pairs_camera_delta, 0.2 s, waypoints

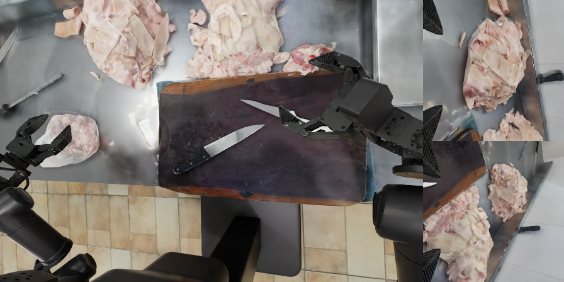R 157 -123 485, -53 -53 66, 53 -81 -23, 95. L -461 -76 737, 46 -76 46, 89 36 -28, 95. Camera 750, -30 1 -95

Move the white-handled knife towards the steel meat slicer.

R: position x=-45 y=+1 z=+27 rotation rx=-4.8 ry=+5.5 rz=-7.8
